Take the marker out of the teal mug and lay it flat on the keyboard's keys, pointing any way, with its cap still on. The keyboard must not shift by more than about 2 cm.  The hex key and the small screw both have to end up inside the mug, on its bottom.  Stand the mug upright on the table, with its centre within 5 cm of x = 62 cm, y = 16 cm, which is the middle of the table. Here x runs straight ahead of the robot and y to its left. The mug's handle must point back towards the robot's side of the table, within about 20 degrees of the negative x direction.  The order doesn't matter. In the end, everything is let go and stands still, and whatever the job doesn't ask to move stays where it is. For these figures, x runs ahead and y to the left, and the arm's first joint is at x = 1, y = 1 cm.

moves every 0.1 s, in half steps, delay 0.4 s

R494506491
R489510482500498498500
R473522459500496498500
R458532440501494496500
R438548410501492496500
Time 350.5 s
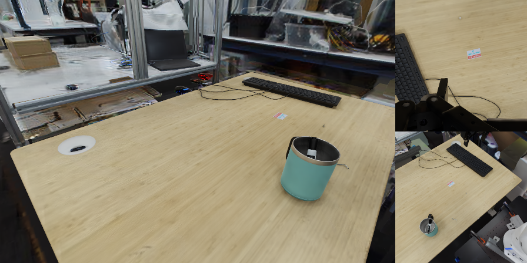C531 R621481417483599499421486441088e702400319

R425558389502492493500
R414568371502490493500
R411572361503490495500
R410574358503490495500
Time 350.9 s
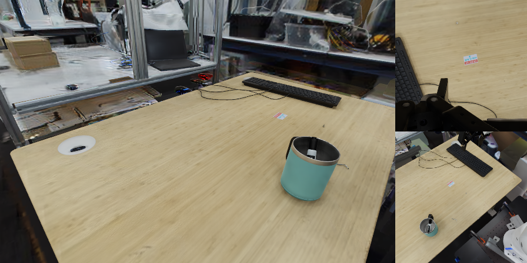C531 R618484412486599498422487438088e701400319

R411576360503490495500
R409576362502490493500
R406578363502490493500
R405578367500490494500
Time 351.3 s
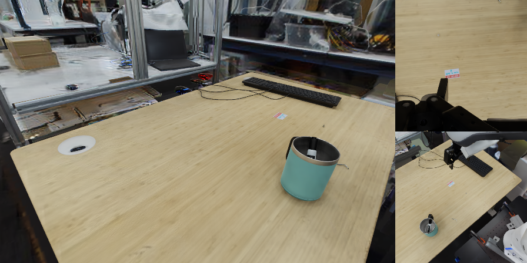C531 R605495393492600498427492433088e700400318

R406578371500490494500
R417568391499492494500
R423556408499494496500
R437538438
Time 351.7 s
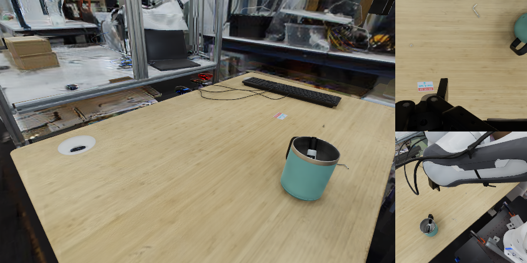C531 R591507369497600500432498427088e694399319

R448524459500498498500
R464512480
R474502494
R482498502
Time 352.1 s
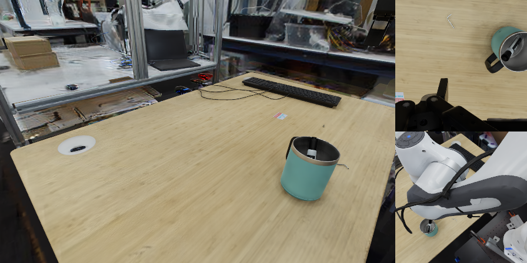C531 R582516354500600499436500423088e687398322

R484496504
R486494503
R486494503
R488496503
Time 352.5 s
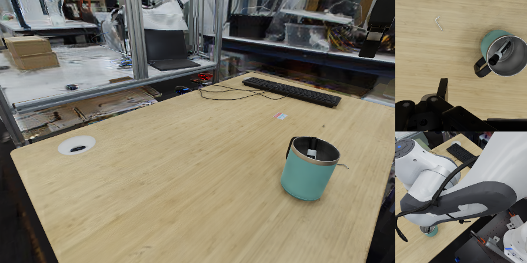C531 R579519350501600498436499423088e682399324

R492498500
hold
hold
hold
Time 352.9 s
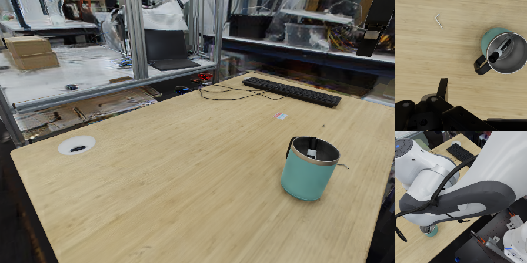C531 R578519350501600499436500423088e682399324

hold
hold
hold
R500506498502506501460
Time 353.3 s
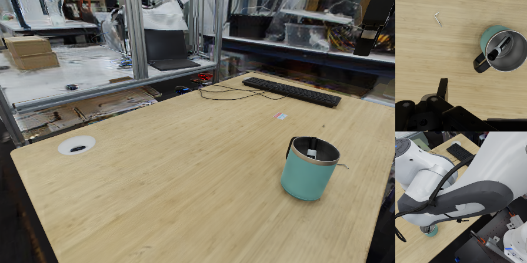C531 R577519350501600499436500423088e681399325

R497510495503510503460
R491524488508524506460
R490538484511536510460
R486558477518552514469
R485572473523566517479
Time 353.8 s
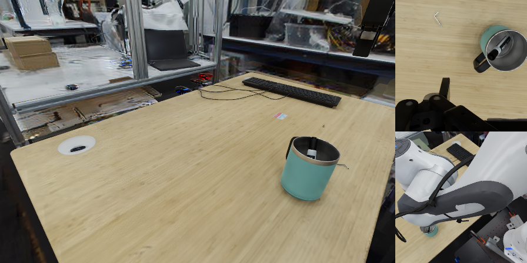C531 R576519350500600500435500424079e681399325

R487576472524568514490
R490566478519558512500
R489562480517558510500
R487550491515550509500
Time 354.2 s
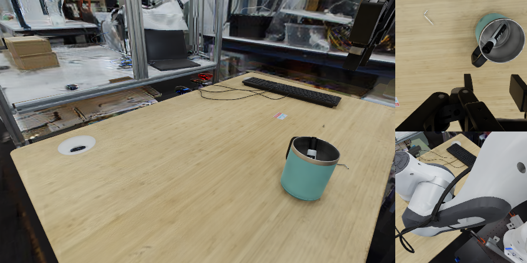C531 R573523347496600507422501438038e678399325

R483554488517554508500
R479544491514546505500
R478554485517556502500
R481544490515546500500
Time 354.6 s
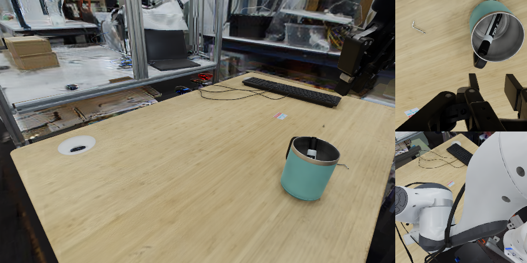C531 R571533342494597522406501467033e671400327

R478554487518552498500
R480564485521556495500
R480568486521554493500
R481570490519548493500
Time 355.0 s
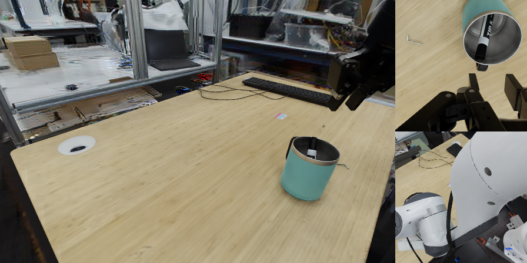C531 R568539340495595531401499488033e663403332

R486560501513534493500
R492548510509524494500
R498532517505514495500
R502518518505508495500
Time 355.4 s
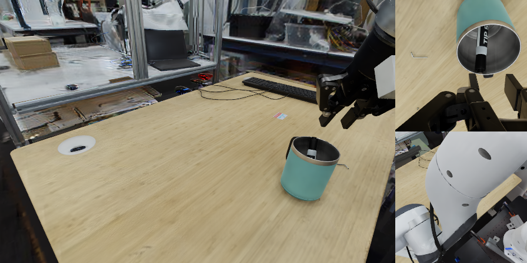C531 R565548336505591541401498516033e649409337

R504506516505504495500
R505498511505502495500
R506496509
R508496508
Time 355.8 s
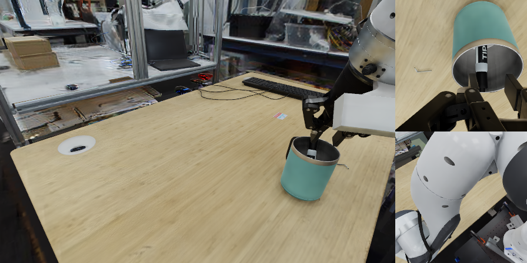C531 R564554336510590542403499526033e641415339

R509498510
R508498508
R505498505
hold
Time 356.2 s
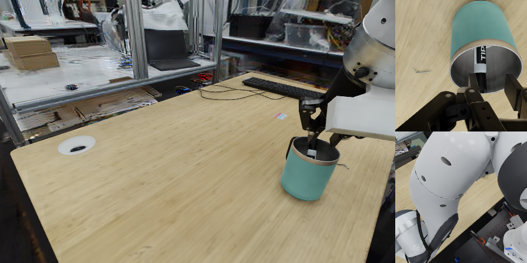C531 R564555337511590542404499526033e640415340

hold
hold
hold
R502506501
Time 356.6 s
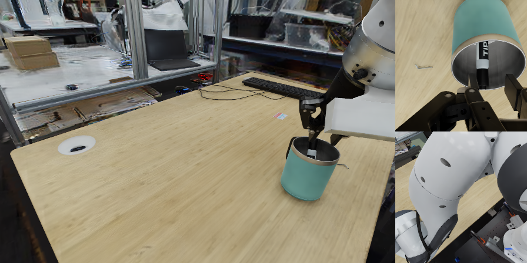C531 R564554338512589544404500527033e640415339

R503512503
R505526511498502500500
R506542517
R506556523
R504568526
R502566522
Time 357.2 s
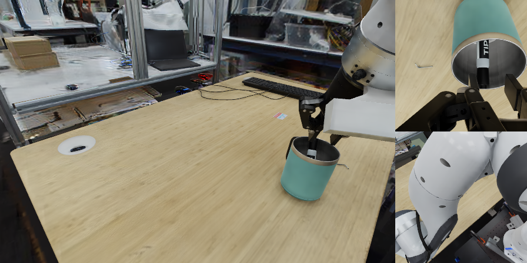C531 R565555338513589544404500527033e640416340

R500560516
R498544509497500505500
R494530501498500507500
R491518498498500507500e492504494
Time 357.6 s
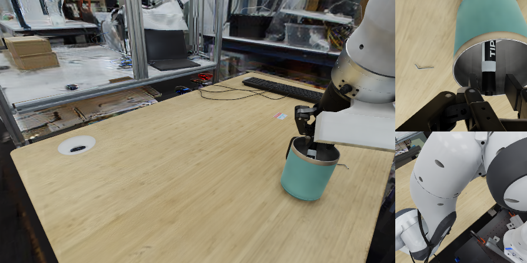C531 R567561343515589544404502528033e637418341

R491510496500500506500e496502491
R491508496500500506500
R492506494498500507500
R494506493498502507500
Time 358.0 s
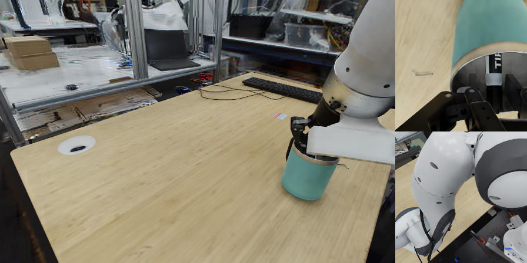C531 R568567345516589543404503528033e634421343

R495504497
hold
hold
R504502499
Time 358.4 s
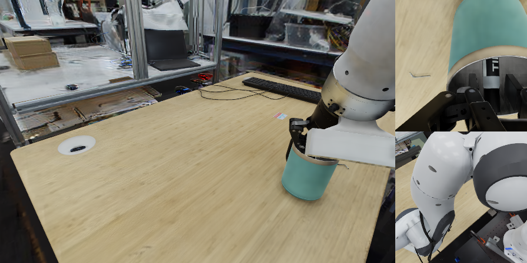C531 R567568345514589544404502528033e634421342

R506502499
R506500500
R504500501
hold
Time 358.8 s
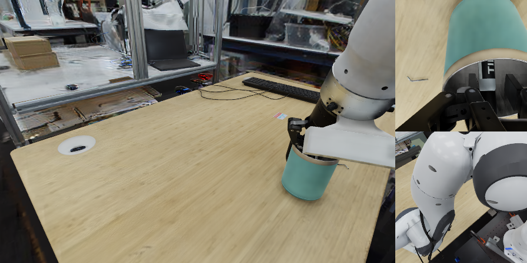C531 R566568344513589543404500529033e634421342

hold
hold
hold
hold
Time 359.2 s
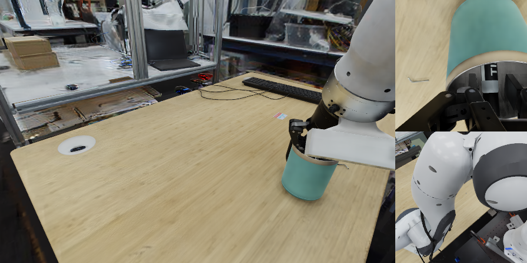C531 R567569344513589543404500529033e634421342

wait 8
R500498500500500500467
R500498500500500500467
R500498500500500498470
R502500500500500498481
R502500500500500498484
R502500500500500498484
R502500500500500498484
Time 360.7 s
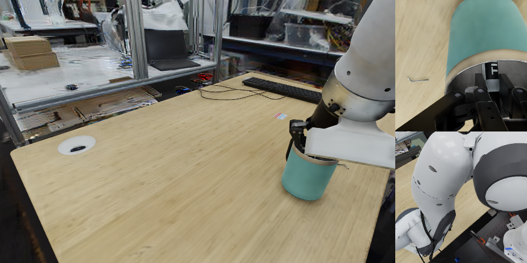C531 R566568344513589543404500529018e634421342

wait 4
R502496500
R502492500
R502470501
R502448501
R506410507
R509378510500498498490
R519356528498492500490
R530346544494486501490
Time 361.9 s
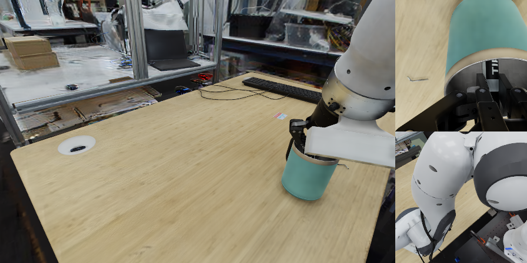C531 R566567345513589543404500529016e635420342

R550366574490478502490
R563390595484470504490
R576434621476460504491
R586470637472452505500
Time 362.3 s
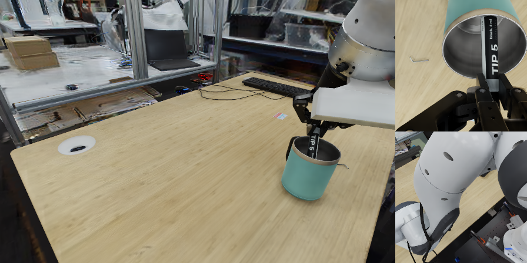C531 R565553347512590541404500527016e644413340

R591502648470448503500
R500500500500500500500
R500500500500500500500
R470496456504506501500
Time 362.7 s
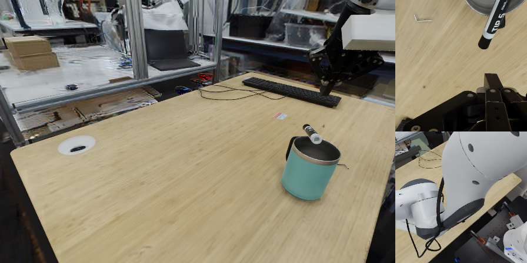C531 R572537361506594535401502513000e661403336

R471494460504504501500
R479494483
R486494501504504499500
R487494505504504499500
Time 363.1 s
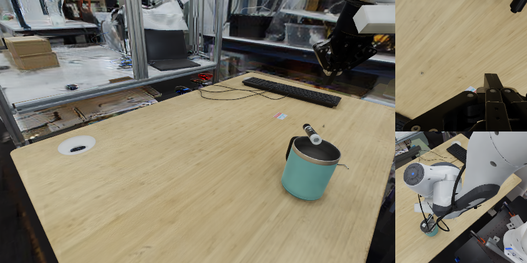C531 R580538374502596528400502501000e669401335

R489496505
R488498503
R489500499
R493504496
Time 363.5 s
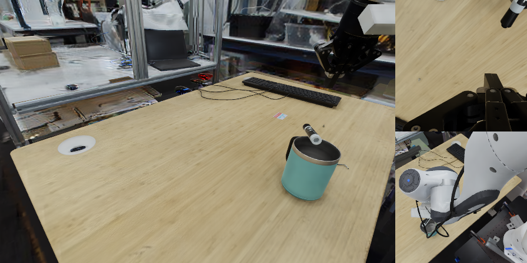C531 R579538370502596528400501502000e668401334

R495506497
R498506499
hold
hold
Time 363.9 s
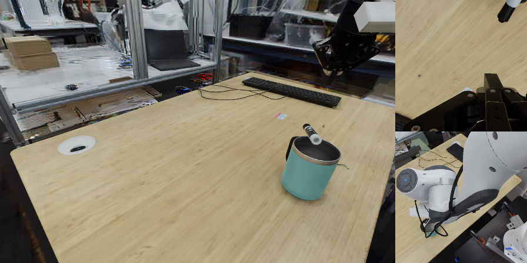C531 R578536371502595530400501503000e668401334

hold
hold
hold
R499500494498504500540
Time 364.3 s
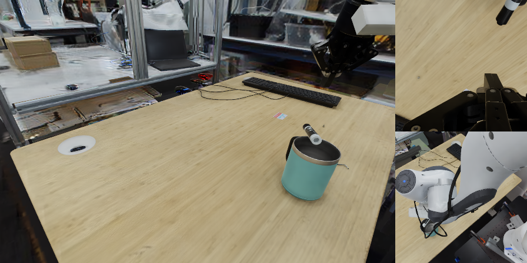C531 R577537370503596529400502503000e667401335

R495502487496508501540
R484506469488518501537
R473512451482528501527
R459520426472540503517
R446526408467548506507
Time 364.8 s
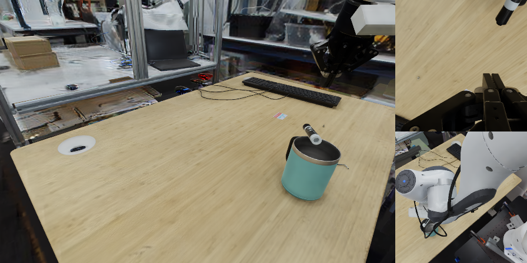C531 R577537370503596529400501504013e666402335

R442532401465552509500
R443534403467552508500
R453534419471544507500
R458530432475536508500
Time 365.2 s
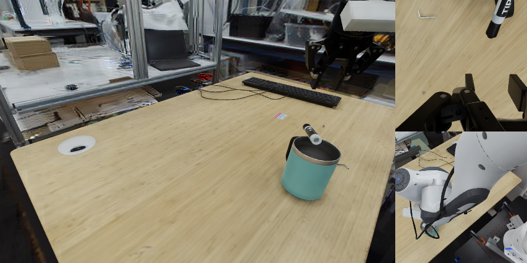C531 R573538365504597522401500517040e664402336

R468524454481526507500
R476516469487518507500
R482510480491512506500
R485504483493508506500
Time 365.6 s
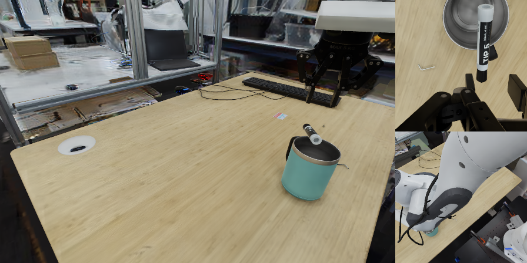C531 R567543352504600508408501539040e658405339

R488500485493506506500
R488500486493504506500
R488500486493504506500
R491500488493504506500
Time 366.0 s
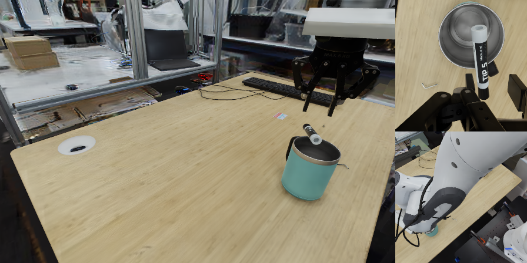C531 R565545349504600503411502546040e655406341

R493500489495502503500
R497500495
hold
hold
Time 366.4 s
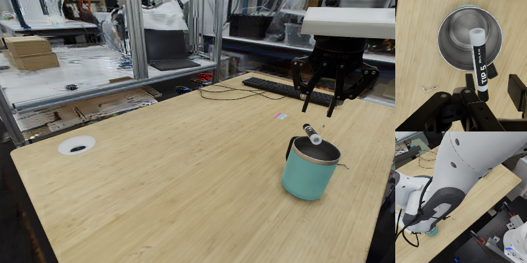C531 R564545348503600502412501548040e655407341

hold
hold
hold
hold
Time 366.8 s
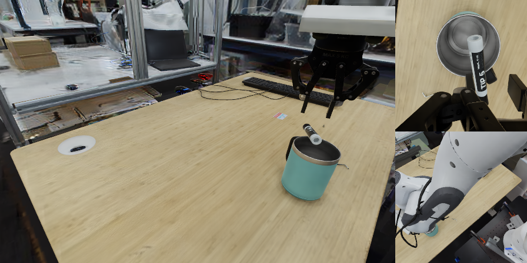C531 R563545347502600501413501549040e655407341

hold
hold
hold
hold
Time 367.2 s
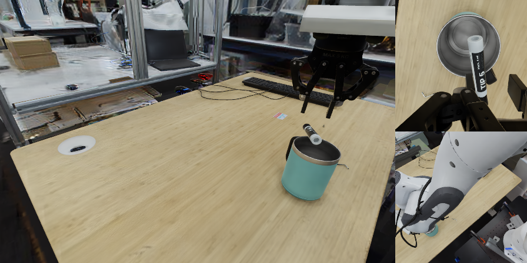C531 R563545347502600500412501548040e655407341

hold
R504506499497494503500
R508512498491490504500
R512528499485482508500
R517540502480476511500
R516552500482476511500
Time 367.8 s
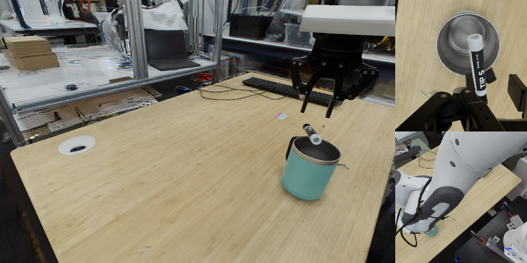C531 R563545348501600500412501548040e655407341

R514558499484480508500
R509554494489486505500
R503546489494492501500
R499532490
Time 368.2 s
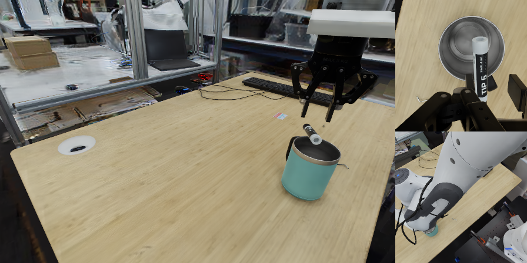C531 R564549347498600492408501540040e655407343

R498520492
R497510497
R498504499
hold
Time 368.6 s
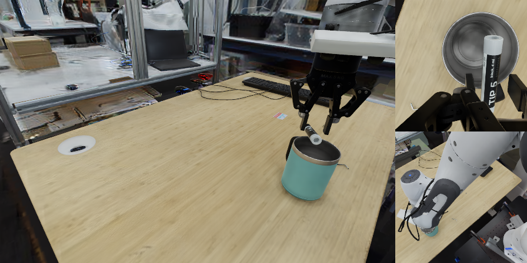C531 R565556347496599486406501534040e652410348

hold
hold
hold
R499502504
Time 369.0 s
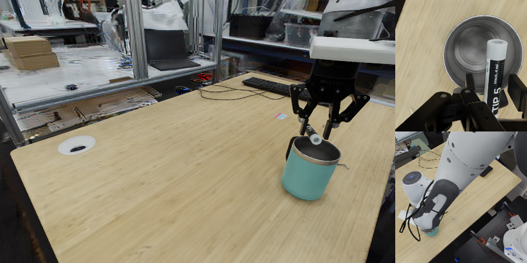C531 R566558346496599485406501534040e650411349

R499502504
R499500502
R498500500
hold
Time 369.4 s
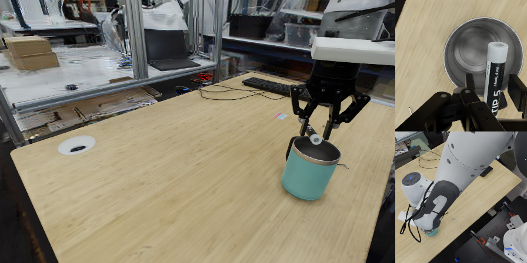C531 R565558346496599486405501532040e650411349

hold
hold
hold
hold
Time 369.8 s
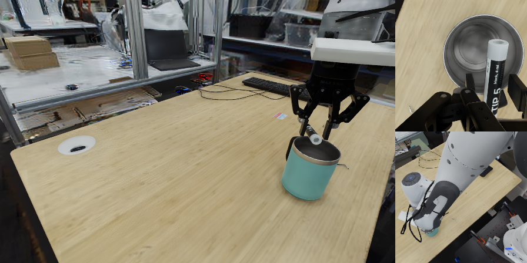C531 R566558347496599487405501532040e650411349

hold
R500502500498500500460
R500502500498500500460
R500500500500500500464
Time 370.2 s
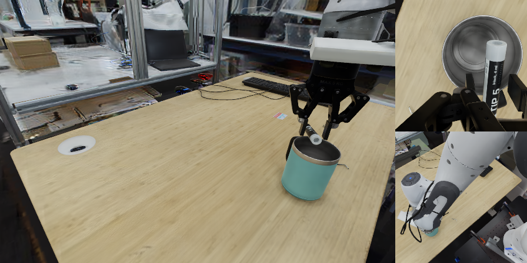C531 R565558346496599487406500533040e650411349

R500500500500500500474
R500500502500500500483
R500500502500500500483
R500500502500500500483
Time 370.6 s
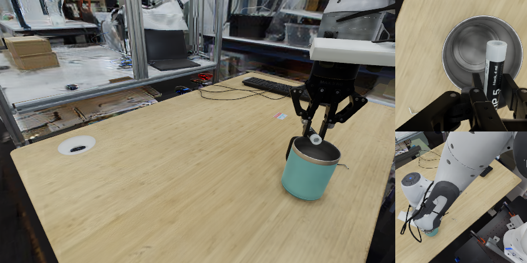C531 R565558346496599487406501533022e650411349

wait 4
R500494500
R500488500
R503472505
R509458512500496500490
R528448536502490500490
R546444559503484497490
R573460593507476496490
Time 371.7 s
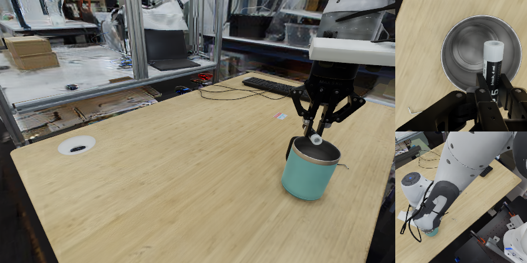C531 R565558347496599487406500533017e650411349

R596478618509470494490
R612498635511464493490
R621510645511462493490
R622516649513458495490
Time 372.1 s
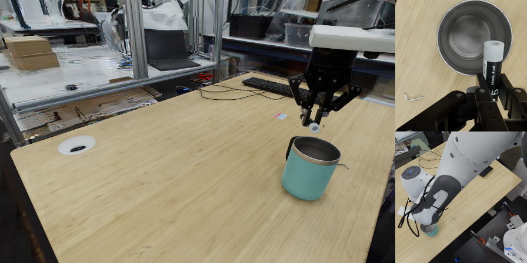C531 R565553353495599488404499529017e654409349

R618516650514458497490
R612516649514458499490
R608516648515456500490
R605520645513456501490
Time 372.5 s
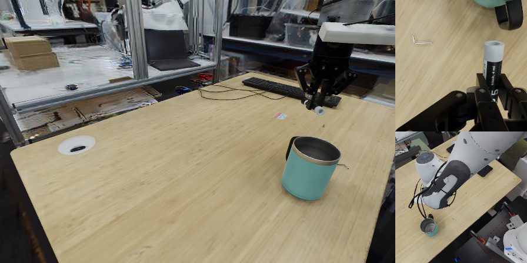C531 R578554374498600492401500515017e659407351

R600524644513456501490
R598528644511456501490
R594530645511456503490e514522556
R590530651511458503490e516528562
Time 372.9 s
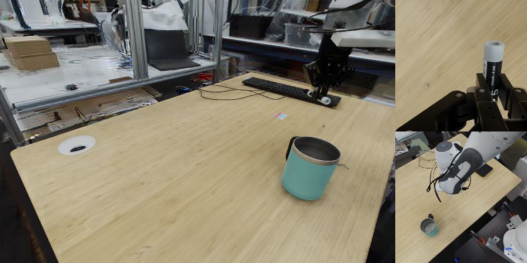C531 R594556399500600499400500496017e663408357

R586530654511458503490
R582530655511456503490
R583530658512456505490
R584532660510456506490
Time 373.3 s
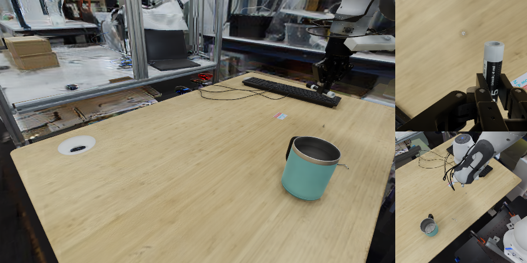C531 R612560425499600506403500475017e668410365

R582532663510456508490
R572536655510458508490
R563538645510460508490
R544544617508468508490
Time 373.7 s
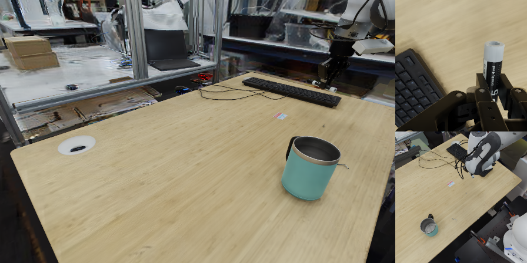C531 R626564448496599512410501457017e673415376

R528550594506472507490
R505552561504480507490
R491552537503486505490
R484546518503490503490
